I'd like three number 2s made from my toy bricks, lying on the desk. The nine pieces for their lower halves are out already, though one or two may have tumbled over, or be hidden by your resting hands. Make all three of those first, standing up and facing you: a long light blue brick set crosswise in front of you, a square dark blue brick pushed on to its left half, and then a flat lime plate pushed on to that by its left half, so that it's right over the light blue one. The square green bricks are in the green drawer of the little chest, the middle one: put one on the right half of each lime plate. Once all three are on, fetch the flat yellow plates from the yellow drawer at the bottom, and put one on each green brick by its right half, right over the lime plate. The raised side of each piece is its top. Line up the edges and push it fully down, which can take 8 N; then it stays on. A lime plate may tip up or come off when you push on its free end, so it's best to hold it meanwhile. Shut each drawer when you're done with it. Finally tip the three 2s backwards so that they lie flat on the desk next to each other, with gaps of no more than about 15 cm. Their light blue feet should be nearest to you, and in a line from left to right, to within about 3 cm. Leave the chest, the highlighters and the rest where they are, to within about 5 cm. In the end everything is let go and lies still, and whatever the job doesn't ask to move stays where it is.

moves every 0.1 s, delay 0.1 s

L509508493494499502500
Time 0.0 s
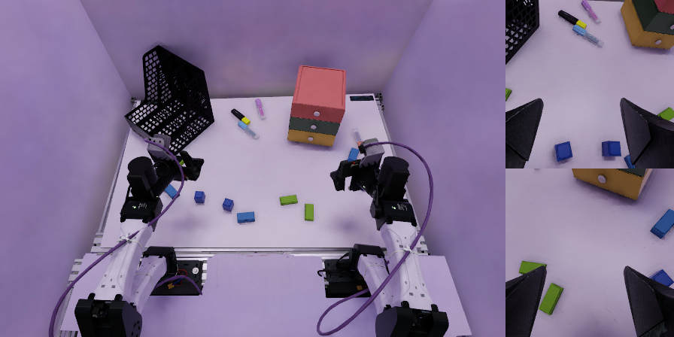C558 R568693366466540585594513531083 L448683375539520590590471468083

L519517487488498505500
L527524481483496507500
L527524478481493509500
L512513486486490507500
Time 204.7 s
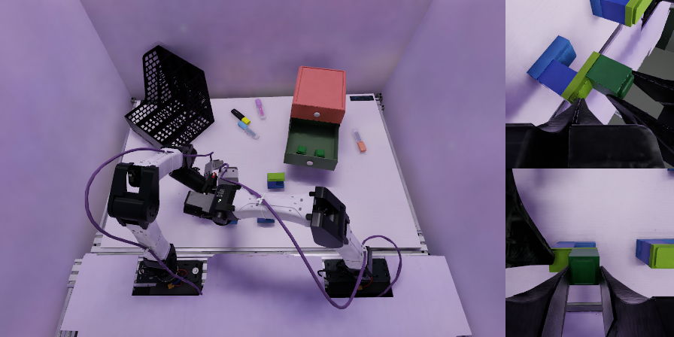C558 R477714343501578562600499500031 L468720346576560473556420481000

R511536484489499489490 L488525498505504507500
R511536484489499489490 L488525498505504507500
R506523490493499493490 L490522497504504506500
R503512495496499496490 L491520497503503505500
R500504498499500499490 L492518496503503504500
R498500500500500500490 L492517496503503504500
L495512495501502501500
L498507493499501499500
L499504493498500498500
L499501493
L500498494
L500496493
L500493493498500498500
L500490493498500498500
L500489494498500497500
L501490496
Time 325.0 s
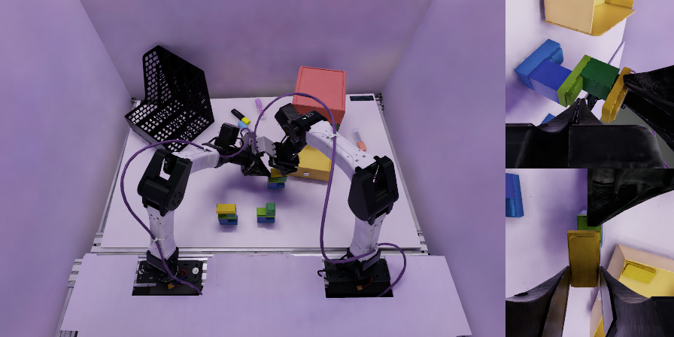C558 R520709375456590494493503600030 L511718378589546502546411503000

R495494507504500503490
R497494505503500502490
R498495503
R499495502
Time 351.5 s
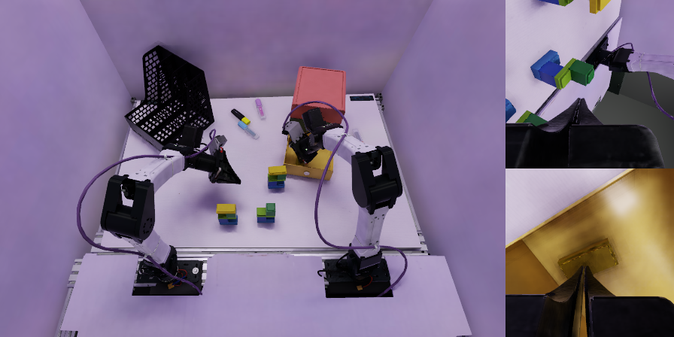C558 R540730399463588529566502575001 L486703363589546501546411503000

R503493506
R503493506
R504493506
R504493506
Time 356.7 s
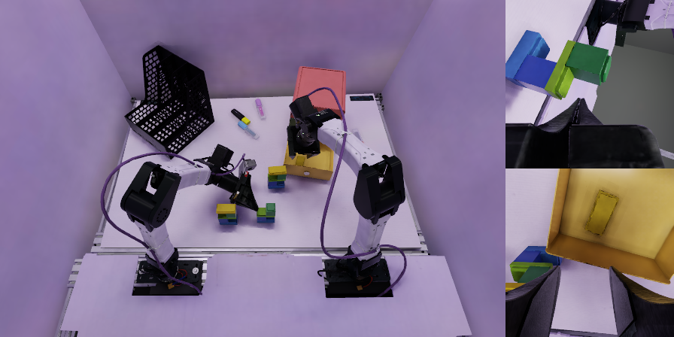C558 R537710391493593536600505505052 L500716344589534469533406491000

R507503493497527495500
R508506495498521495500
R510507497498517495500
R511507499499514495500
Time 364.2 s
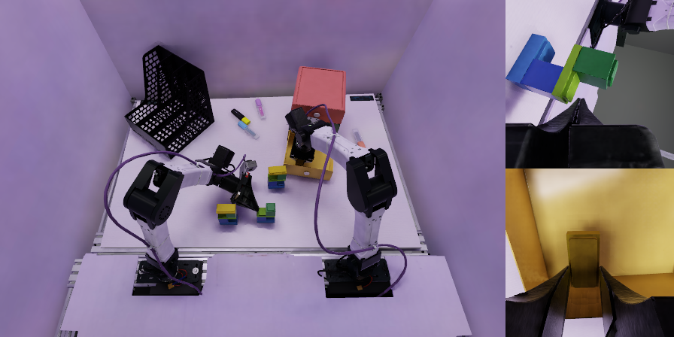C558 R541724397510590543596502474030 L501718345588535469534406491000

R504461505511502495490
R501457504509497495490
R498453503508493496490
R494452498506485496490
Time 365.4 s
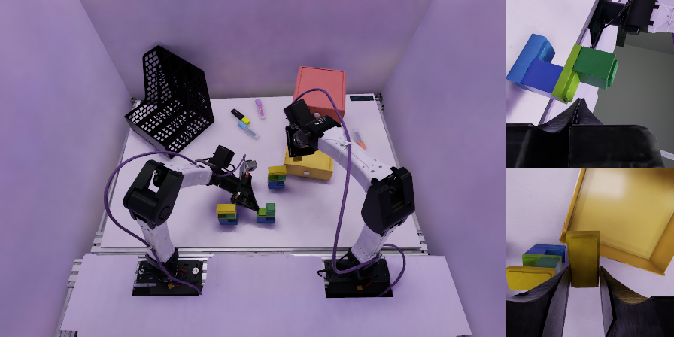C558 R533702388492586550598499518030 L501718345588535469534406491000

R482495470499469496490
R482496471499470497490
R482496471500470497490
R482497471500470497490
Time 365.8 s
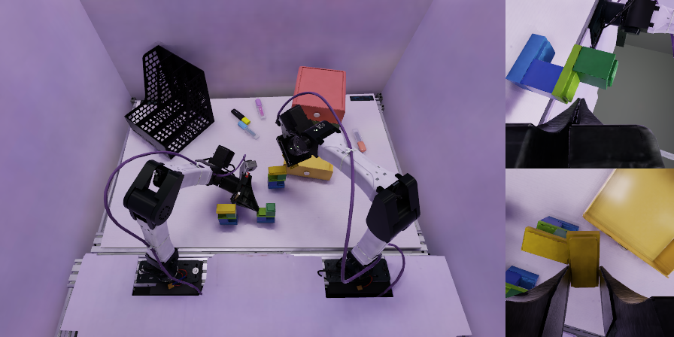C558 R528701379480588544589498545030 L501718345588535469534406491000

R482497471500469497490
R481497471500469497490
R481497471500469498490
R482498470500469498490
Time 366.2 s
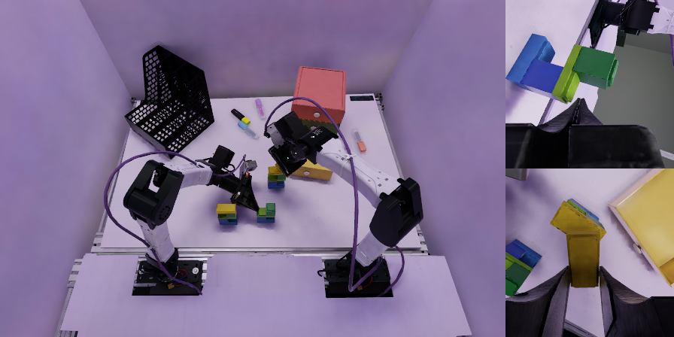C558 R522700371471589536574497567030 L501718345588535469534406491000

R482498470500469498490
R482497470500470498490
R482498470499469498490
R482498469499469498490
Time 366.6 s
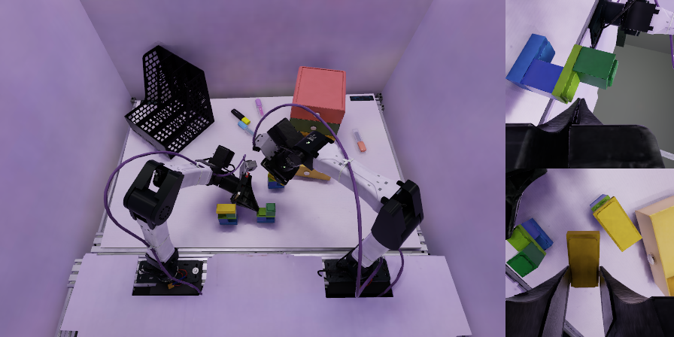C558 R517700363464590526553497585030 L501718345588535469534406491000

R482497470499469498490
R481497471500470499490
R481497474500471500490
R484496482500477500490
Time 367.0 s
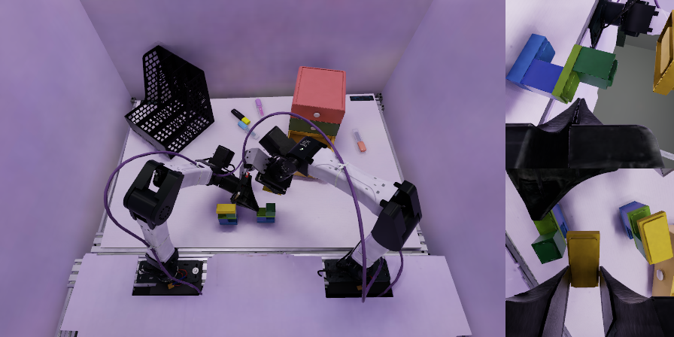C558 R513701354461591513528498596030 L501718345588535469534406491000

R487500488500480500490
R489504492500483500490
R490509494500484500490
R490511494500485500490
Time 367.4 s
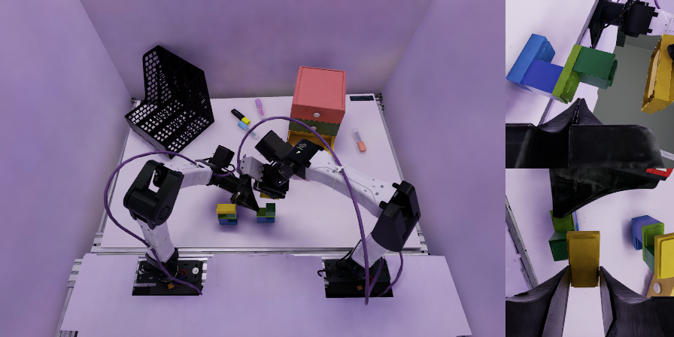C558 R510701350459591506511499599030 L501718345588535469534406491000

R492509496499489500490
R493512497499492500490
R495514498499495499490
R495517498499496499490
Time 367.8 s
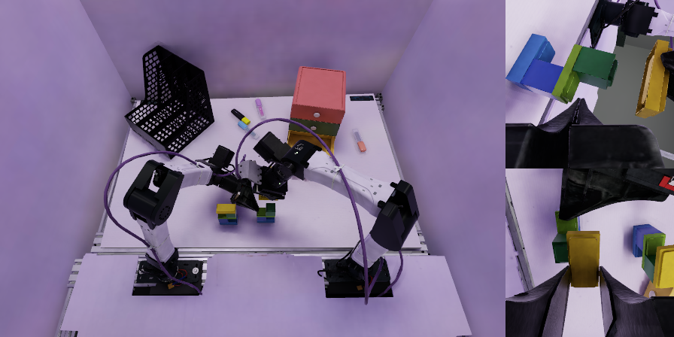C558 R509702349459591503503498600030 L501718345588535469534406491000

R495516499499497500490
R494513500500497500490
R493510501500497501490
R493507501500497501490
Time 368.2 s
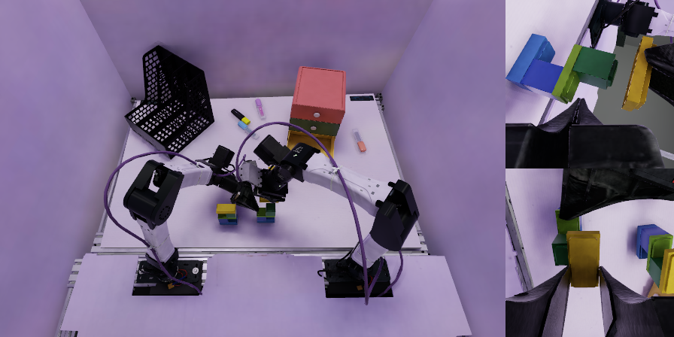C558 R510705349460591502503499600030 L501718345588535469534406491000

R493506500500497500490
R494506500500497500490
R495506500500497500490
R495506500
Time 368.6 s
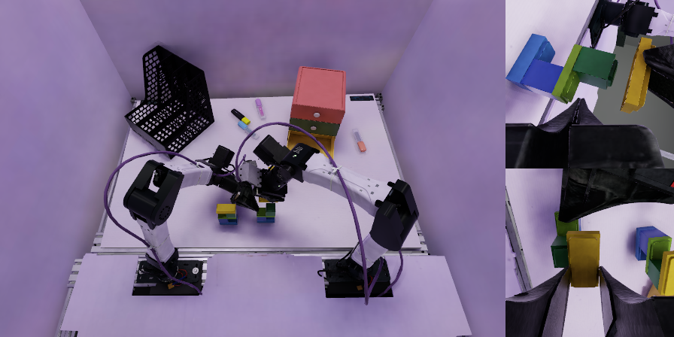C558 R509706349459591502502499600030 L501718345588535469534406491000

R497504500
R498502499
hold
hold
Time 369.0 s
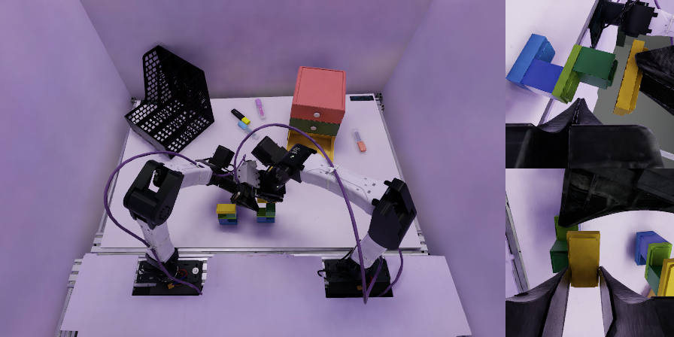C558 R508707349459591501500499600030 L501718345588535469534406491000

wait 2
R500500496
R500500492
R500499488
R500497487
R500494492501503502490
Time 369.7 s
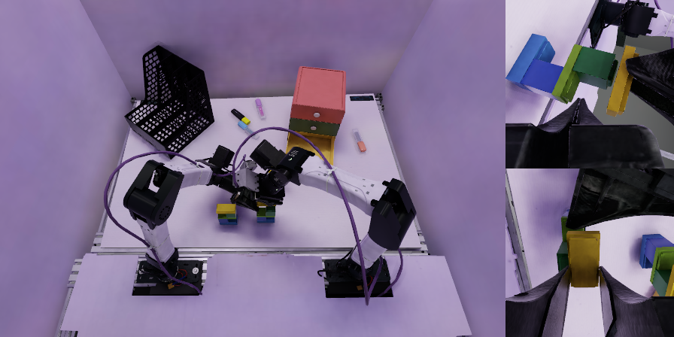C558 R508709346460592499497500600030 L501718345588535469534406491000

R501491494502504503490
R501489494503504503490
R501489493502504503490
R501491495502504502490
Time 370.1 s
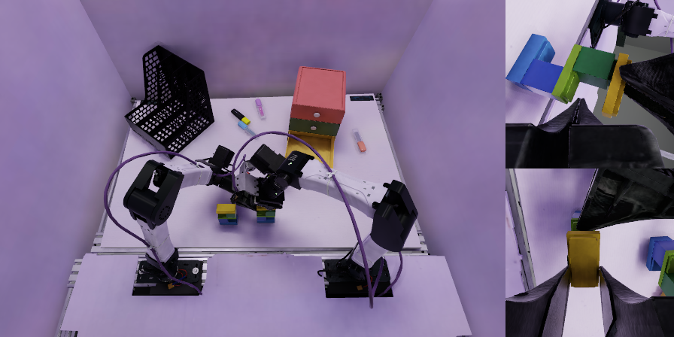C558 R507709343460592498497501600030 L501718345588535469534406491000

R502492500502504501490
R502494502502504501490
R502495503502504500490
R502495503502504500490
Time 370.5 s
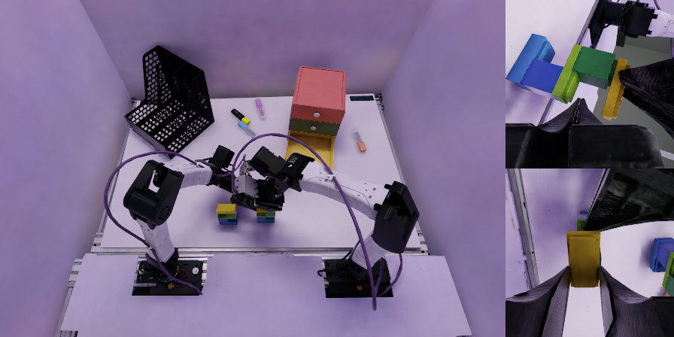C558 R507709342460591498497501600030 L501718345588535469534406491000

R502495503502504500490
R502495503502504500490
R502495503502504500490
R502495503502504500490
R502495503502504500490
R502495502502503500490
R501495502502502501490
R501495501
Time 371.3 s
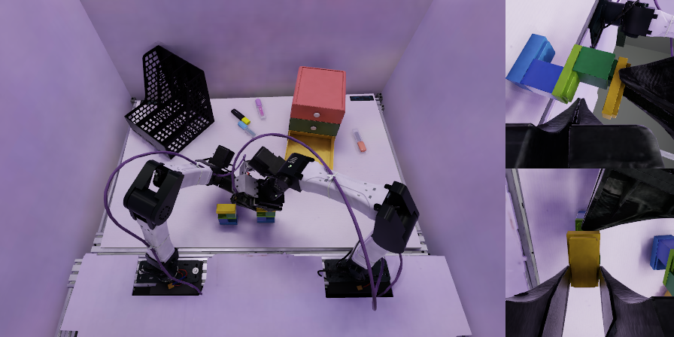C558 R507709343460592499499500600030 L501718345588535469534406491000

R500495501
R500497500
hold
hold
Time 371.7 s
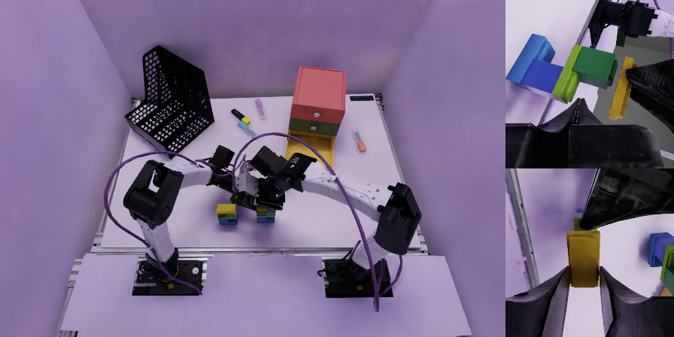C558 R507708343459591501500499600030 L501718345588535469534406491000

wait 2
R500503500499500499490
R500504500
R500506500498500498490
R500508500498500498490
R500509500498500497490 L500502499
R500511500497500497490 L500503499
R500511500497500497490 L500505499
R500511500497500497490 L500506499
R500511499497500497490 L501507500
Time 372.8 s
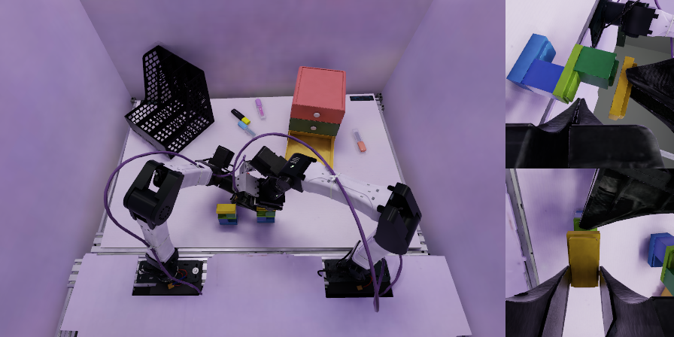C558 R507708343459591501500499600030 L501718345589535469534406491000

R500510499497500497490 L501508500
R500513498497500496490 L499517501500499504500
R501513497497499496490 L496527501501497508500
R500515495496499497490 L494534501501497512500
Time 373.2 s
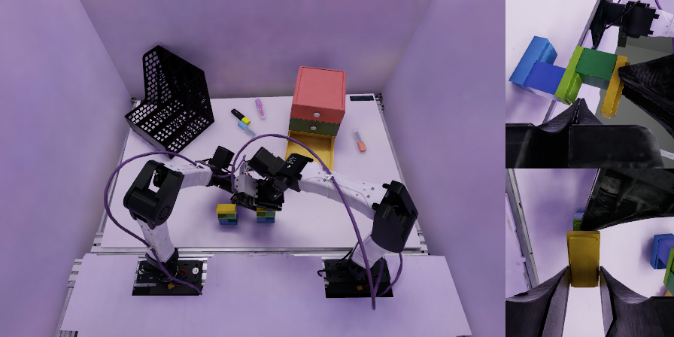C558 R507710343462592500500500600030 L501719345589535470534406490000

R499519493495499497490 L492536501501496513500
R502520493494499496490 L493534501501497513500
R505520492494499494490 L493533500501497512500
R513522490493500491490 L493533500500497512500
R521524489493501487490 L493533500500497512500
R512514493495500493490 L494529500500497511500
R505506497498500497490 L495526500500498509500
R500500499499500500490 L496523500500498508500
L498516499499499505500
L499511499498500503500
L500507499498500501500
L500505499
L500502499498500501500
L501499499
L501497499498500500500
L501494499
L501491499498501499500
L501491499
L501491499
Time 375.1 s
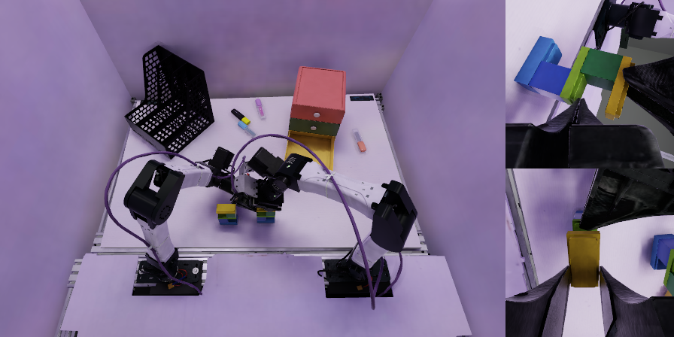C558 R507710343462592500500500600030 L501720345588536470534407490000

L501491499
L502491500
L502492500
L502492501
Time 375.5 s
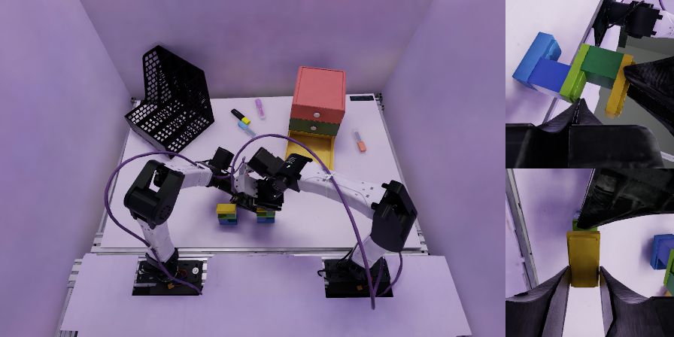C558 R507710343462592500500500600030 L500720344588536469535407492000

L502493501
L502495500
L501497500
hold
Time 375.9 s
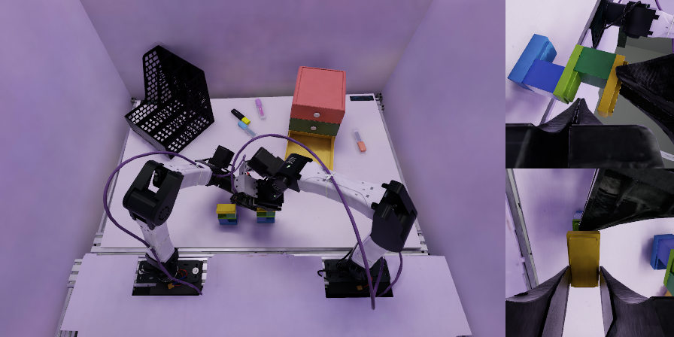C558 R507710343462592500500500600030 L501718345588535469534406491000

hold
hold
hold
hold
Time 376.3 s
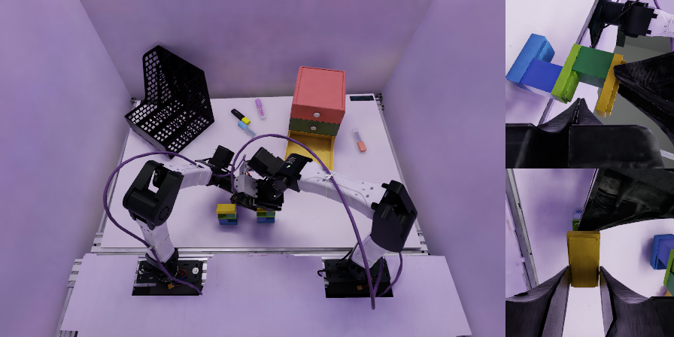C558 R507710343462592500500500600030 L501718345589535469533406491000

R500501498499500500514 L497501502
R500501498499500500514 L493501503
R500501498499500500512 L489500505
L486501505
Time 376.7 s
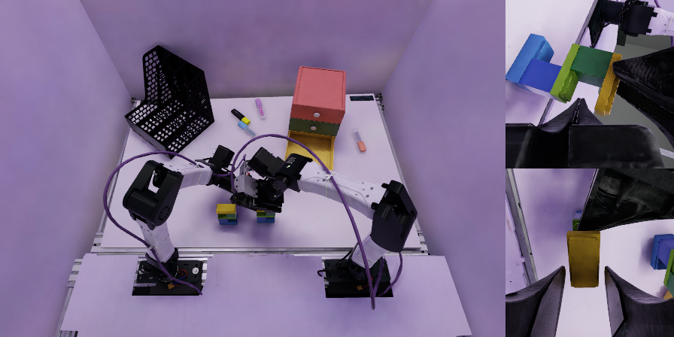C558 R507711343462592500500500600042 L501717345588534468533406490000

R500496499 L482503506
R500491499 L479504506
R500485499 L474501506499499504500
R500479499 L469496507500498507500
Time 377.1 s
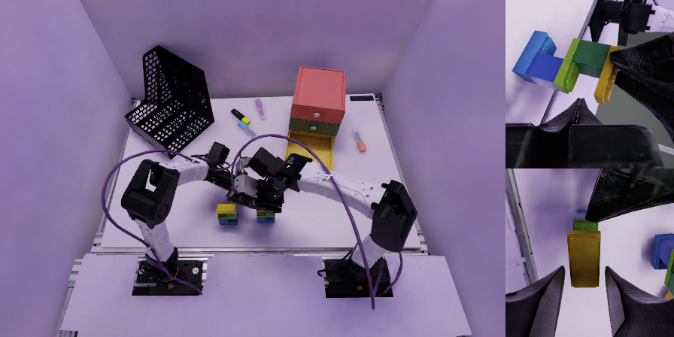C558 R508711343462593499500501600042 L497715347589534470532406487000

R499468502502503502500 L472481503504496512500
R500461504504506504500 L477468499508495517500
R506462508506511506500 L483459495512495521500
R513463512509516507500 L486455497514494522500
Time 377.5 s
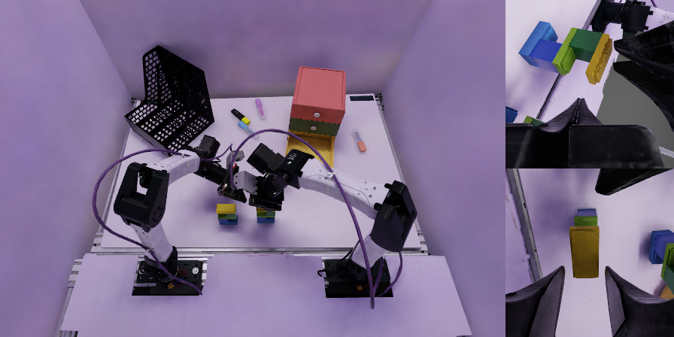C558 R507706343462592500503501600042 L490707349588541475538409483000

R514466512510516507500 L488471497509494521500
R518469516512518508500 L487480496504492523500
R521477520512519508500 L486483497503490524500
R520483520511517507500 L487484499503490523500
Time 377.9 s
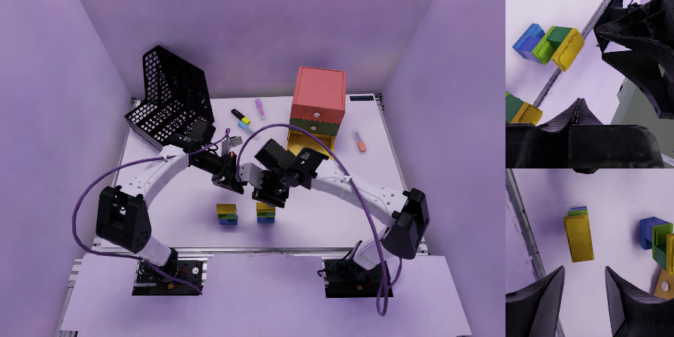C558 R510698344456589511515496599042 L489692349582555485549418469000

R520483523513518508500 L487476499506490522500
R518482525514519509500 L486473500507490522500
R517484524513517509500 L486479501506490521500
R518484526514519509500 L484477501507489522500
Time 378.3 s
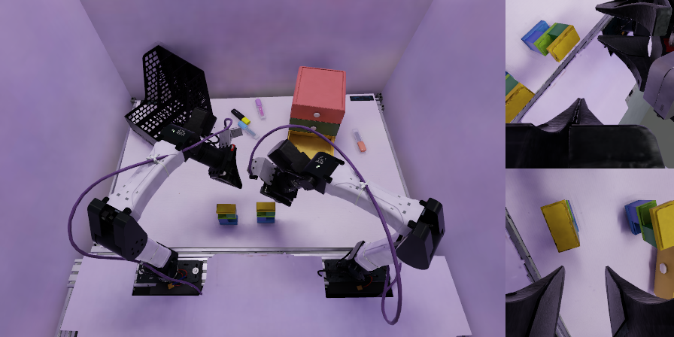C558 R516697348455586523530490595042 L489680349575566495560429463000

R519484528515519510500 L482476500507488523500
R517486525514518509500 L482479502507489521500
R519484527515519510500 L474482500508489522500
R519483529516520510500 L464491499507487524500
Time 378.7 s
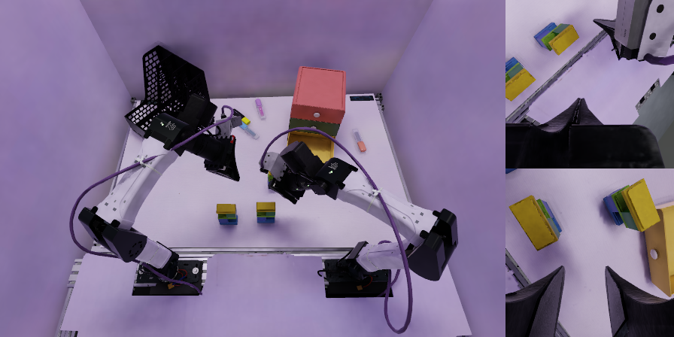C558 R522697352455581537545485588042 L487667347566574507570442458000

R517484526514518509500 L464498499505488522500
R519485527515519509500 L459509498508488522500
R519485529516520510500 L453520495510488523500
R518486526514518509500 L457522496510489521500
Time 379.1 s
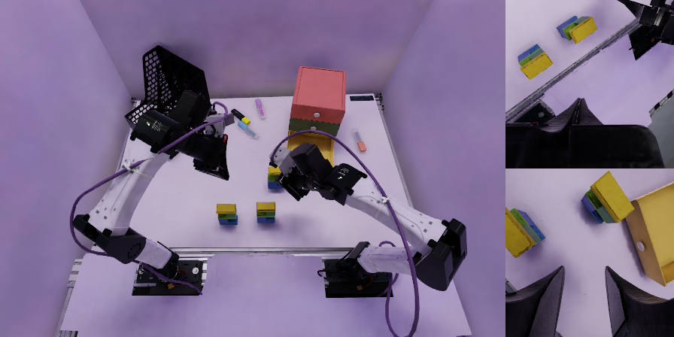C558 R526697357456575550558481579042 L479663345554582517580456458000

R520487527515520510500 L462534499511490521500
R519488528516520511500 L470544506512490521500
R518490525515519510500 L478548511510490520500
R518494526517521510500 L484546517513489519500
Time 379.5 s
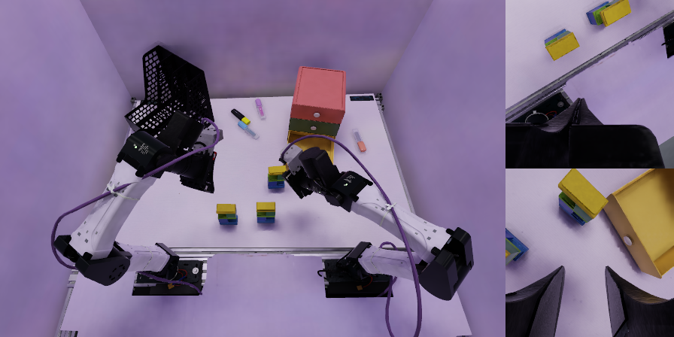C558 R532699361461569561571479568042 L469670338541588526586472457000

R517495527519523512500 L487542522516488517500
R518503526520526513500 L488542522517487516500
R517505525521527513500 L487538521516487515500
R513502525522528515500 L490524523514488511500
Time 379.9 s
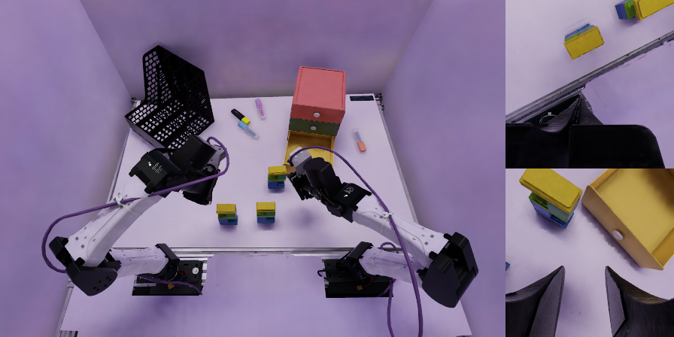C558 R537707364469561573582478553042 L466682337528590533589488457000

R510501524523529516500 L493514523511489507500
R509501523524529516500 L494507522509490505500
R510503523523530516500 L495507518507491505500
R512503522523531516500 L494508515505492505500
